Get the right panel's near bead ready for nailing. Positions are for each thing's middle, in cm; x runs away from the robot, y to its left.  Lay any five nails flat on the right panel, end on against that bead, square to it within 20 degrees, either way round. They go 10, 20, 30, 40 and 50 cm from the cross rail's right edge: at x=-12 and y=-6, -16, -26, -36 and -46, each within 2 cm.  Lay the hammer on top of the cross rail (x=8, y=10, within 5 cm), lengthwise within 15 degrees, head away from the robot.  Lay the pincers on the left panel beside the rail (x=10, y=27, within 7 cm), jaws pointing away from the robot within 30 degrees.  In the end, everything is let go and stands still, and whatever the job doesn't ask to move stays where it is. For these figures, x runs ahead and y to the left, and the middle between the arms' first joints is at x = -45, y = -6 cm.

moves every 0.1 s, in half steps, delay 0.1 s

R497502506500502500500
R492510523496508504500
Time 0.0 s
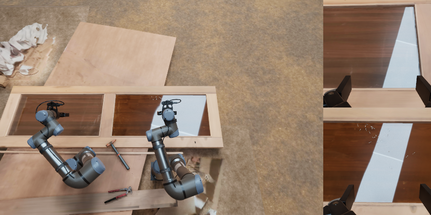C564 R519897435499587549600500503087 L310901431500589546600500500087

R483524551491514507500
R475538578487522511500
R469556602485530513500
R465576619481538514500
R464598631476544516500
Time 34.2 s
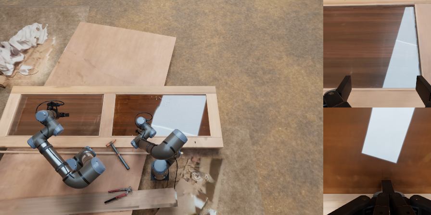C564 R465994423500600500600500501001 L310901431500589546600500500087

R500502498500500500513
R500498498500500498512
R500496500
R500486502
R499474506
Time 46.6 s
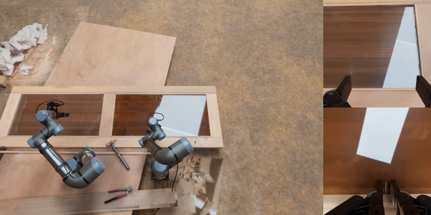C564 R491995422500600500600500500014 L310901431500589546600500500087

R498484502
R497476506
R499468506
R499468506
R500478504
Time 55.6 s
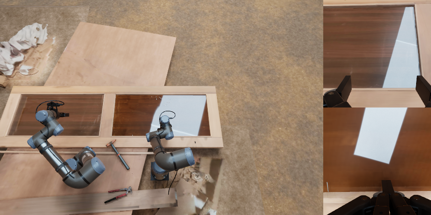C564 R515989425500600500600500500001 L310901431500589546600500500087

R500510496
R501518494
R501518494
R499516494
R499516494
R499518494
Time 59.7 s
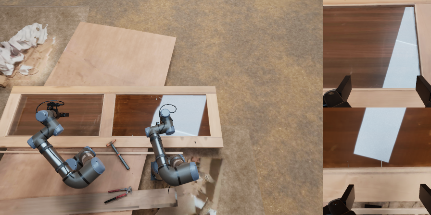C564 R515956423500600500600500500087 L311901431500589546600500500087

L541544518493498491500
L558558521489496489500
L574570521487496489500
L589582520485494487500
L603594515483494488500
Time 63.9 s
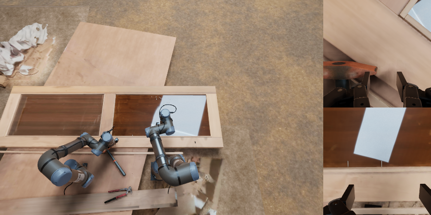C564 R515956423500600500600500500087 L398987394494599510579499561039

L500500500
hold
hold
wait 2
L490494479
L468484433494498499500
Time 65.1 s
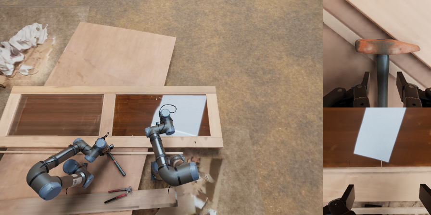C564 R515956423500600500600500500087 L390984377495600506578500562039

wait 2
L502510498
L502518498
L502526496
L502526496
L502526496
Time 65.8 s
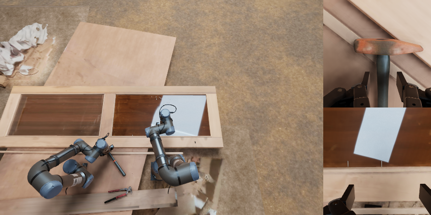C564 R515956423500600500600500500087 L390988376495600506578500563039

L504526498
L502524498
L502526498
L500520498
L500516500
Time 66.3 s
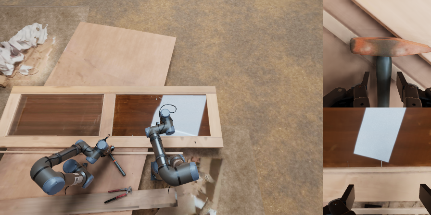C564 R515956423500600500600500500087 L391993376495600506578500563039

L500506500500502500460
L500504500500502500460
L502500500500500500462
L500500500500500500477
L502500500500500500477
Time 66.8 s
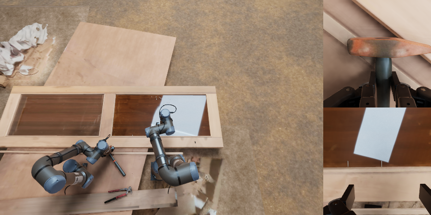C564 R515956423500600500600500500087 L391994376495600506578500562023

L500500500500500500477
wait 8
L500498500
L500494500
L500484500
L502474502
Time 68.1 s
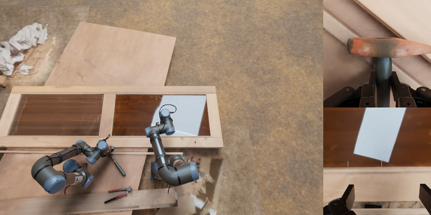C564 R515956423500600500600500500087 L390994376495600506578500562023

L502468502
L502468502
L502468502
L502468502
L502470502
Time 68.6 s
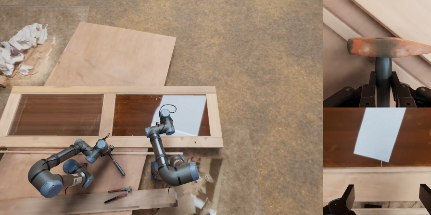C564 R515956423500600500600500500087 L390987376495600506578500562023

L502468502
L502480502
L502490502
hold
hold
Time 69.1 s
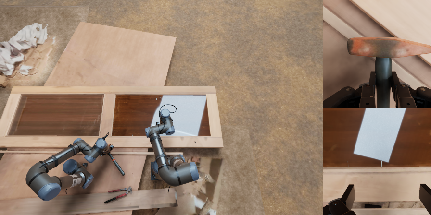C564 R515956423500600500600500500087 L391983376495600506578500562023

L503496508
L509488529500506502490
L516478562500512502490
L523472597500516504490
L525468627498520504490
L524468655495524506490
L516472678495528506490
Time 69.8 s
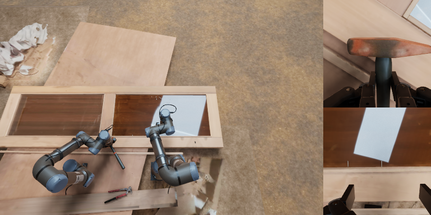C564 R515956423500600500600500500087 L395977395494600505585502553023

L506480695495528506490
L493488708493530505490
L478500715493530505490
L462512713493532505490
L447522706493530505490
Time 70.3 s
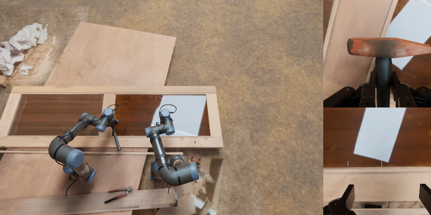C564 R515956423500600500600500500087 L394975446490599503595508529023

L436530693491530505490
L432536675492526503490
L430538648494524501490
L437536619494518501490
L448530588496514502490
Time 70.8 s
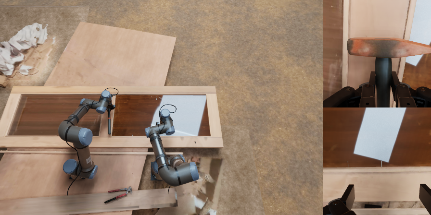C564 R515956423500600500600500500087 L379982484488599500599512509023

L467520555498508502490
L484508523
L497500508
L500500502
hold
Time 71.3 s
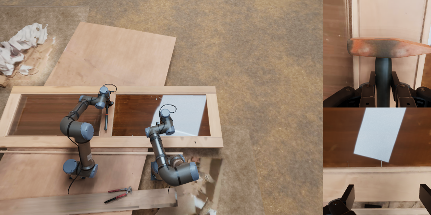C564 R515956423500600500600500500087 L375985491488599499599512505023

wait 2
L500508500
L500518500
L500524500
L500528498
L500518498
L498512498
L500508500
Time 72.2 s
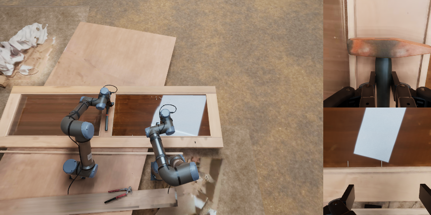C564 R515956423500600500600500500087 L375989491488599499599512505023

L500508498498500500522
L500506498498500500522
L498504498500500500521
L500502500500500500513
hold
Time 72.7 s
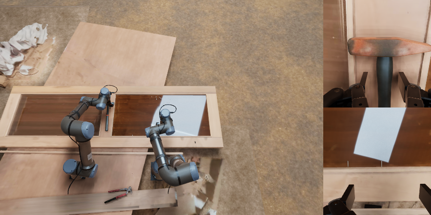C564 R515956423500600500600500500087 L375990491488599499599512505044

hold
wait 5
L500498500
L500496500
L500486500500500500540
L500474500500500500540
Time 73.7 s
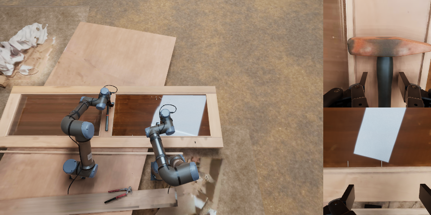C564 R515956423500600500600500500087 L375990491488599498599512505045

L500464502500500500540
L500462502502500500527
L500464502502500500514
L500464500
L500476500
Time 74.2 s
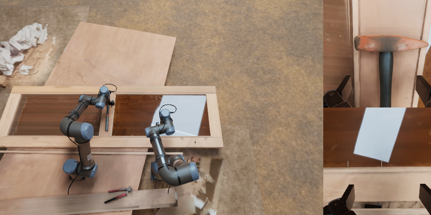C564 R515956423500600500600500500087 L375984491488599499599513505087

L500486502
L500494502
L500494502
L500496500
L500496500
L500496500
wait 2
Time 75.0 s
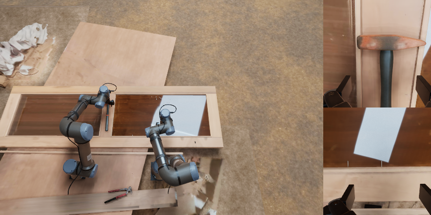C564 R515956423500600500600500500087 L375981491487599499599513505087

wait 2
L511500495
L536500481500506500500
L576500457500514498500
L615502426500522498500
L648502397500526496500
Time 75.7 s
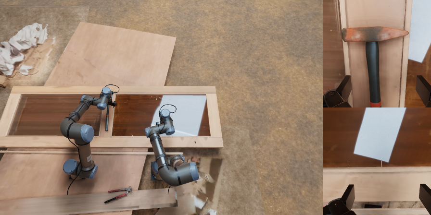C564 R515956423500600500600500500087 L383981486488599500599512500087

L669502367500532496500
L682504336500536496500
L685504302498540496500
L680506271498544496500
L664506244498548496500
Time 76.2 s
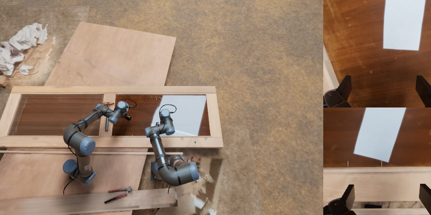C564 R515956423500600500600500500087 L427982445492600502595509469087

L640508222498550496500
L611510207498550496500
L578510198498550496500
L546512195496552496500
L511512202496550496500
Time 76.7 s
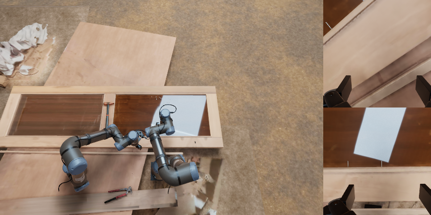C564 R515956423500600500600500500087 L451984377496600504575506434087

L481514219496548496500
L456514239496546498500
L435514263496544498500
L422512294496540500500
L416512324496536498500
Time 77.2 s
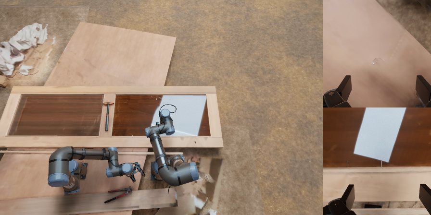C564 R515956423500600500600500500087 L443986323499600502549502413087

L419510358496530500500
L428510389498524500500
L445508423498518500500
L464506453500512500500
L484502480
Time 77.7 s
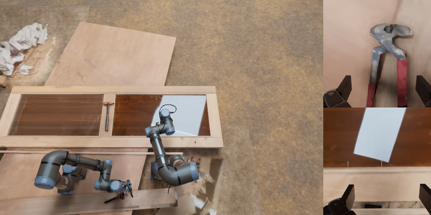C564 R515956423500600500600500500087 L426988295500600500529500404087

L494502495
hold
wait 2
L502512500
L504522498500498500500
L506532499
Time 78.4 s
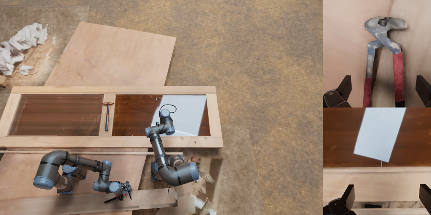C564 R515956423500600500600500500087 L426989294500600500528500404087

L504532498
L502534498
L500530498
L498522500
L498514500
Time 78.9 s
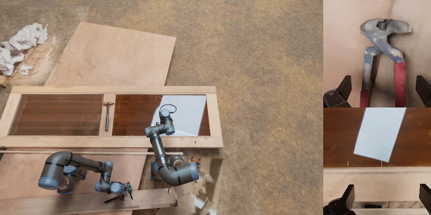C564 R515956423500600500600500500087 L427996294500600500529500404087

L498512500
L500510500500498500460
L498506500500498500460
L498504500500498500460
L498504500500500500460
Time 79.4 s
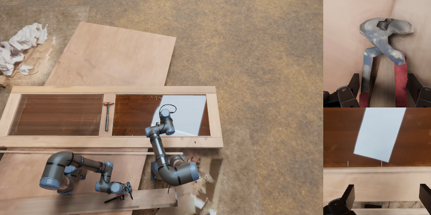C564 R515956423500600500600500500087 L427997294500600500530500405062

L498504500500500500460
L498504500500500502460
L498500500500500502460
L498498500
L498486500
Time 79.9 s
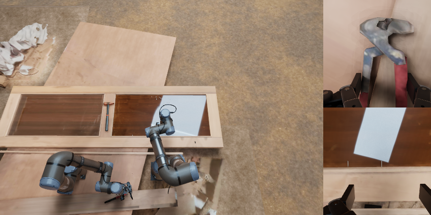C564 R515956423500600500600500500087 L427997294500600500530500405063

L500474500
L502466500
L502466500
L502466500
L502466498
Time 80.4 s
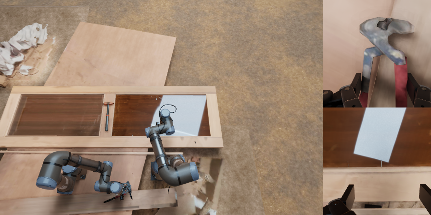C564 R515956423500600500600500500087 L427991294500600500530500405062

L502478498
L502490498
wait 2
L506500505
L514498521500496500490
L530498549500492500490
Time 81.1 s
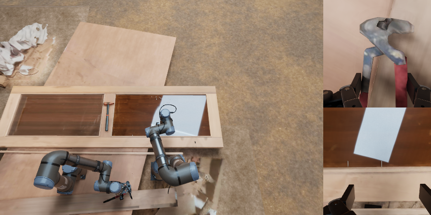C564 R515956423500600500600500500087 L427988294500600500530500405062

L543496576500486500490
L553496605500480500490
L556494632500476500490
L558494658500472500490
L554494682500470500490
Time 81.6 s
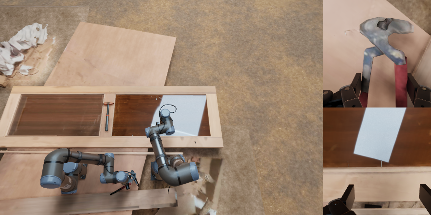C564 R515956423500600500600500500087 L438987316500600500543500410062

L543492707500466500490
L525492729500464500490
L504490747500462500490
L478492759500460500490
L452490767500460502490
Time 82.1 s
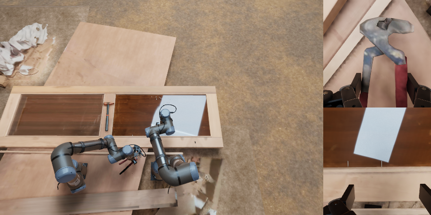C564 R515956423500600500600500500087 L445984367501600501566500425062

L421490770500458502490
L391490765500458500490
L362492757500458500490
L337492740500460500490
L315492722500460500490
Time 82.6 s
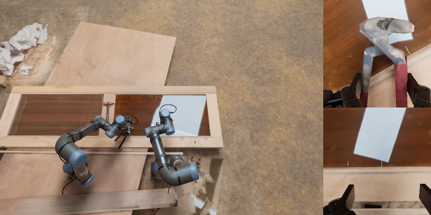C564 R515956423500600500600500500087 L418981433500600501589500454062

L297492696500460500490
L288494671498462500490
L286494643498464500490
L288496617500468500490
L299496592500470500490
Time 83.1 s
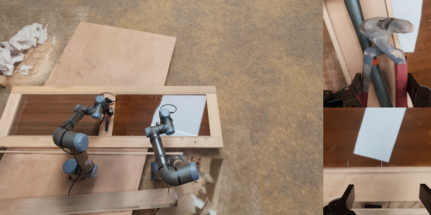C564 R515956423500600500600500500087 L376979469500600501598500480063

L315496569500474502490
L339496550500478500490
L368498534500482500490
L402500521500486500490
L441502511498492500490
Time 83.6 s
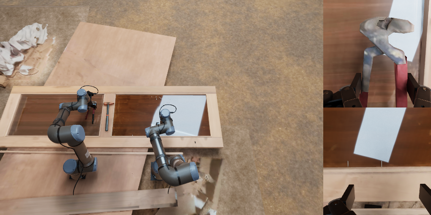C564 R515956423500600500600500500087 L338978482500600501600500498063

L474502504
L494502501
hold
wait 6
L500512500
L500524500
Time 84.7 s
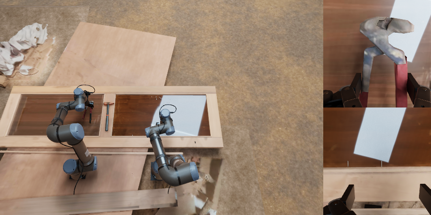C564 R515956423500600500600500500087 L333978483500600500600500501063

L500532500
L500534498
L500534498
L500534498
L500522498
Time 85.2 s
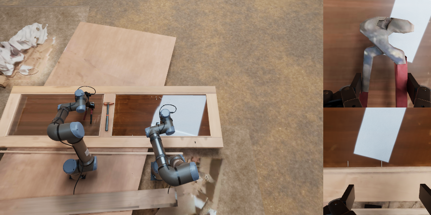C564 R515956423500600500600500500087 L333986483500600500600500501063

L500520498
L500520498
L500522498
L500520498
L500520498
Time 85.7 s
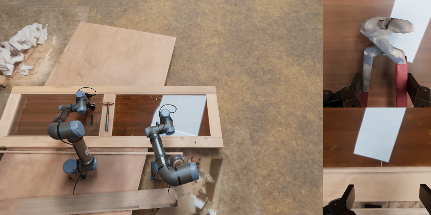C564 R515956423500600500600500500087 L333989483500600500600500501063

L500522498
L500516498
L500512498
L500510498
L500508498500500500525
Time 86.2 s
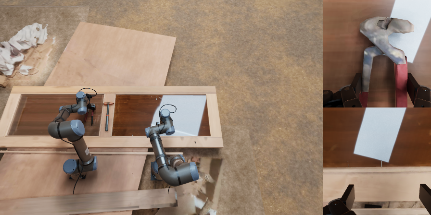C564 R515956423500600500600500500087 L333993483500600500600500501063

L500504498500500500525
L500502498500500500525
L500502498500500500518
L498502498500500500505
hold
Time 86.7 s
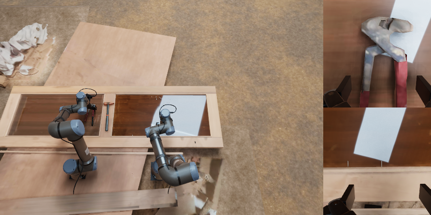C564 R515956423500600500600500500087 L333994483500600500600500501087

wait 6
L500498500
L500496500
L500484500
L500474500
L500466502
L500468502
L500480502
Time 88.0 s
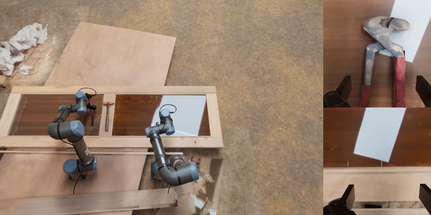C564 R515956423500600500600500500087 L333989483500600500600500501087

L500490502
hold
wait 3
L500480504
L499434508
L499378510
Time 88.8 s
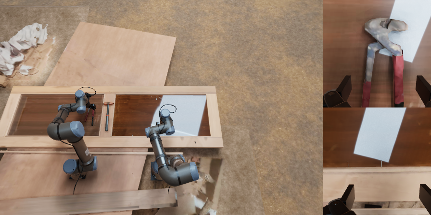C564 R515956423500600500600500500087 L333985483500600500600500501087

L500342504
L503344494
L503384490
L503446494
L500488498
